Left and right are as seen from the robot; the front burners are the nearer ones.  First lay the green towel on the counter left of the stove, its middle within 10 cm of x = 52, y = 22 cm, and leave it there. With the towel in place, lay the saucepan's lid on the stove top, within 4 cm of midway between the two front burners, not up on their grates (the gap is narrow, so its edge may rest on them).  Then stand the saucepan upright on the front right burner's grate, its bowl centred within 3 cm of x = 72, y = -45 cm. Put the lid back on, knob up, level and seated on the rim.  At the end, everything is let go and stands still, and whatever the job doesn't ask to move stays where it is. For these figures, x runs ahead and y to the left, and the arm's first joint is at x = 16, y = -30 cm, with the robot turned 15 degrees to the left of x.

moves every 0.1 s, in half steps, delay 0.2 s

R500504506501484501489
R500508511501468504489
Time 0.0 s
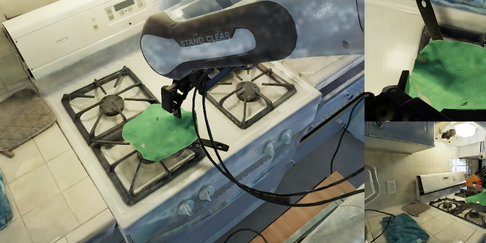C554 R506649369507599492433499426088e571537287

R502512516501456504491
R502516518503448506500
R504518521503446506500
R506518520503444506500
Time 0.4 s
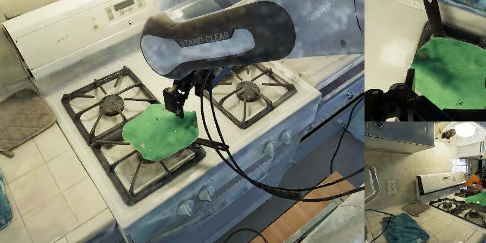C554 R506650371506600493446497416077e571537288

R507518518504444504500
R507516518504444504500
R506516517506444506500
R504516518504444507500
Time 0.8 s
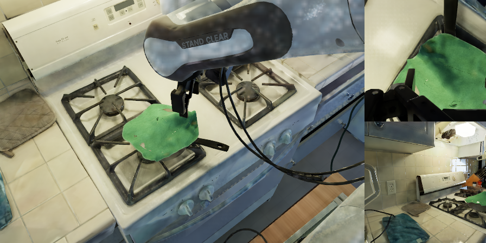C554 R506652374505600495471497404077e570537290

R506516517504444507500
R506516517503446506500
R504514513503458503500
R504514513504460504500
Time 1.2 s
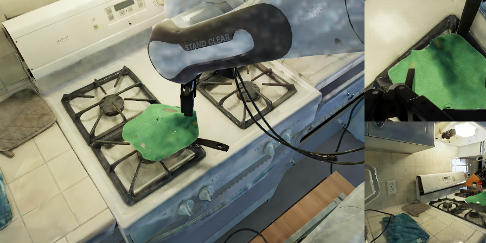C554 R506653376502600498497498400077e570537291

R503514514504456504500
R503512511504464504500
R504508507503476503500
R503506503501486501500
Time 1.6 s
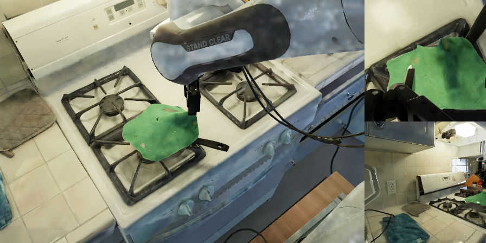C554 R506655378501600499516499401077e570537292

R503504500501492501500
R503502500501494501500
hold
hold
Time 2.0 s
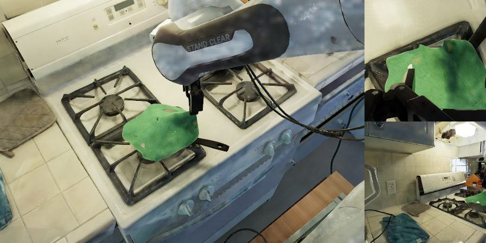C554 R506655379501600499521499402077e570537292

hold
hold
hold
hold
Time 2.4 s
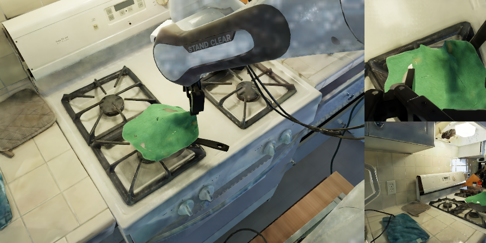C554 R507656379500600499522499402077e570537292

hold
R506524500
R511550503500496500500
R511574503
R510588504
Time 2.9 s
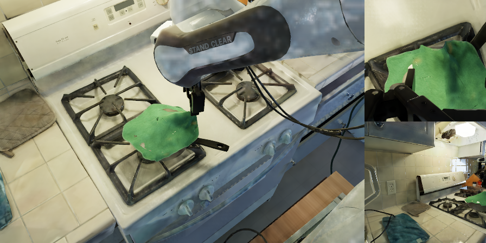C554 R507658379500600500523500403077e569537293

R504582507
R500572506
R496552507
R494538506
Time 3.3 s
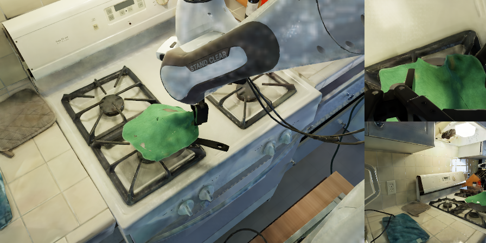C554 R509669378500600501525500403077e566538297

R494524506
R496518504
R494512503
R494510503
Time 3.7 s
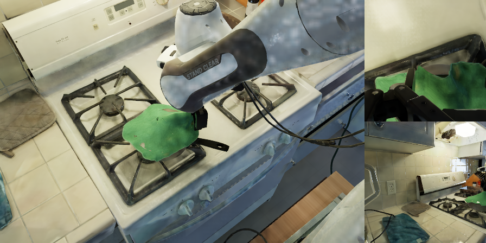C554 R509673379501600501525500403077e564538300

R496508501499502501460
R496508501499502501460
R496508501499502501460
R496508501497502500460
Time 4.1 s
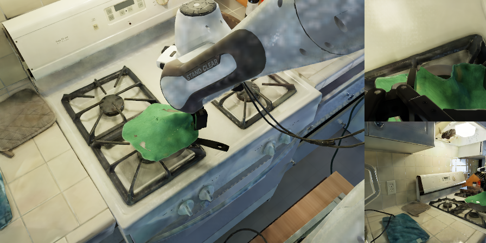C554 R509673379501600501525501403064e563538300

R497508500497502500460
R497508500497502500460
R494506500497500500464
R494504500497500500467
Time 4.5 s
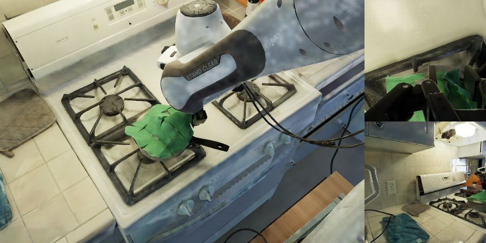C554 R509673379501600501524501403033e563538300

R494504500497500500467
R497504500497500500467
R497504500
hold
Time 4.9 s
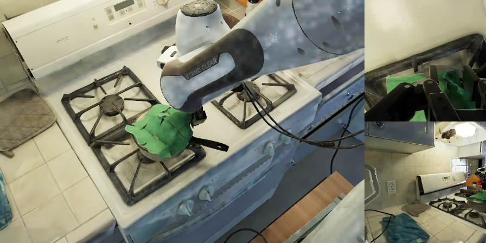C554 R509674379500600500524500403033e563538301

hold
hold
R500474497
R501448496
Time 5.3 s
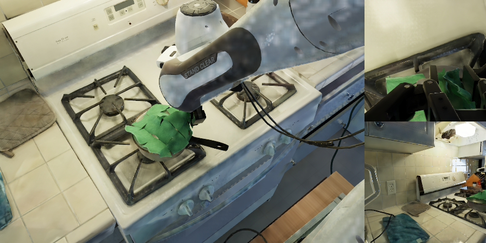C554 R508674380500600500524500403033e562539301

R500408497
R500370497
R497344492
R494330486
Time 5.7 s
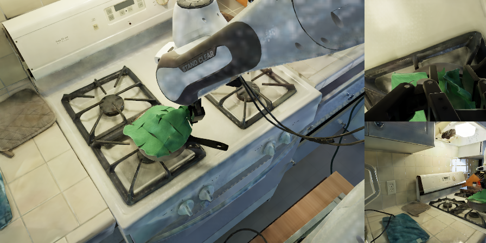C554 R507668380501600497525497403033e564538299

R496350482506502503490
R496374482507504501490
R503418486506506500490
R507452490504506499490
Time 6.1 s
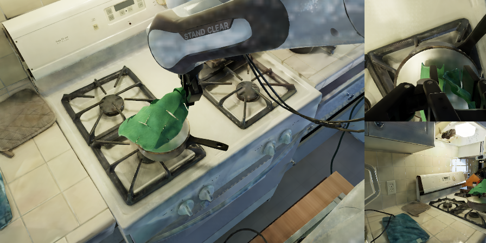C554 R504648378500600498527498404033e570537292

R511472497504506499490
R513480498504508499490
R513482501504508499490
R513482501504508499490
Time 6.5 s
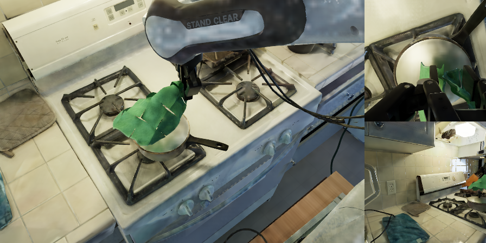C554 R504644377499600498527498404032e573537289

R513482501504506499490
R513482501504504499490
R510488501
R508494500
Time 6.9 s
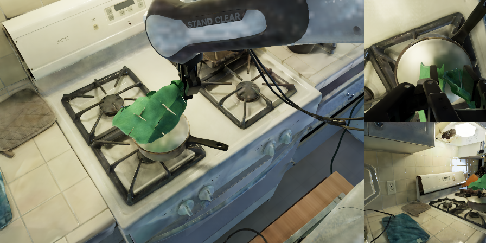C554 R504642377499600498524499403032e574537288

R506502500
R504506499
R503508500
R501508499
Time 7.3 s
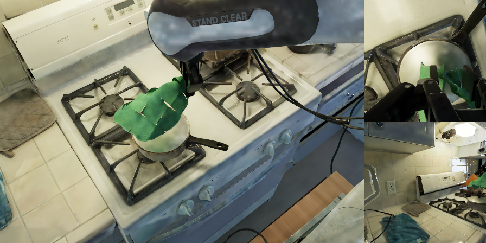C554 R505641377500600500524500403032e575537287

R500506500
hold
hold
R497500503
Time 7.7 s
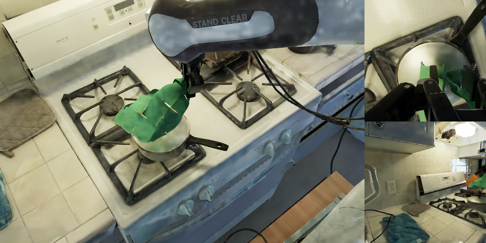C554 R506641377500600499524499403032e575537287

R497500503
R497500503
R473500488
R450500471501502501490
R427500457
R413502446501506501490
R409502442500506500490
R432504458499506501490
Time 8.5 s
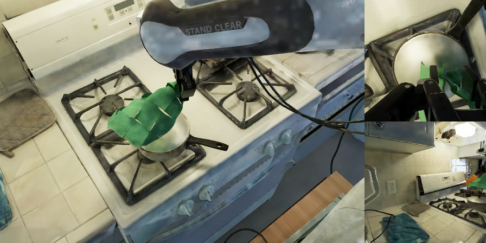C554 R499641372501600500523500403032e574537287

R429502461497506503490
R425502463497508503490
R410500454497508503490
R425500463496506504490
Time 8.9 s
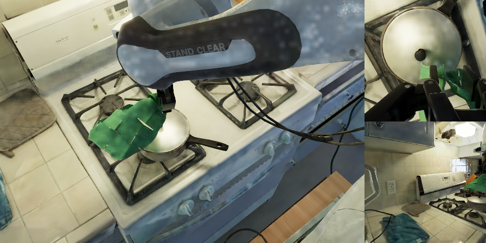C554 R490642365501600502522501402032e572537286

R419500460494506503490
R416500457494508503490
R405500452494510503490
R422500460494508503490
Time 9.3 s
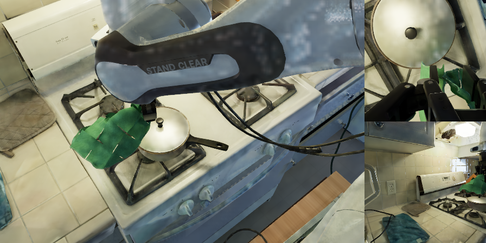C554 R481642359501600502520502402032e570537287

R419506457494506503490
R417510456494508503490
R407514449494508503490
R422512460494506503490
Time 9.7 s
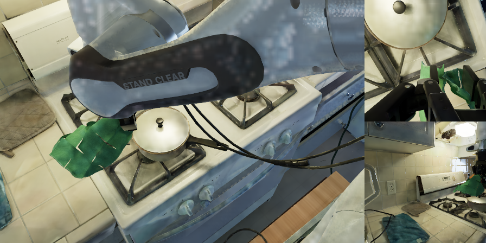C554 R471642353501600503517502402032e566537289

R420522459493506501490
R420532459493508501490
R412540453494508503490
R427534463494508503490
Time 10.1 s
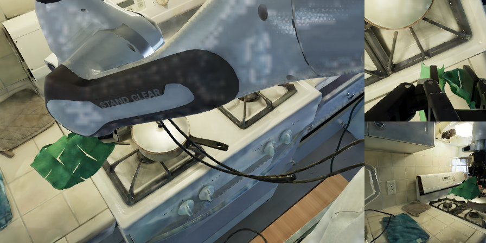C554 R462644346501600502515502401032e561538291

R429542464493506501490
R430548465494508500490
R425558463496508501490
R437548470497506500490
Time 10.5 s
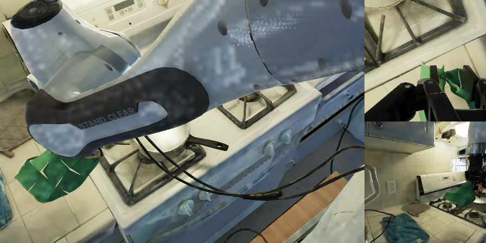C554 R454650341500600501513501401032e555539294

R439556471
R440562472497506500490
R436570471497508500490
R447556477499506499490
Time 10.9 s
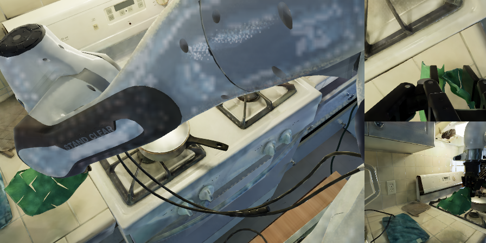C554 R446658336500600500510500401032e548541297

R452564481
R455570484
R460564486499504501490
R466566489
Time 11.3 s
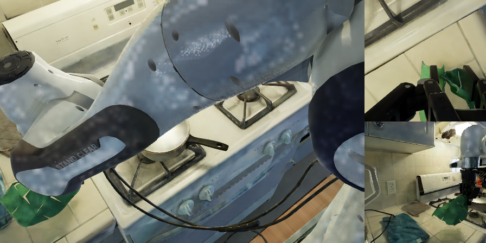C554 R441667332500600501509500400032e541544300

R473562493
R476556496
R479546496
R480538497
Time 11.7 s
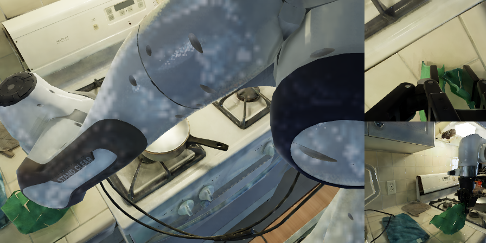C554 R439676331500600500508500400032e536546303

R483532497
R486530500
R486528500
R487528502
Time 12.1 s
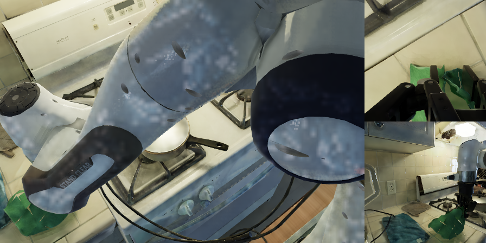C554 R438681330500600500508500400032e533548305

R489528500
R489526503
R489522503
R489516503499502499540
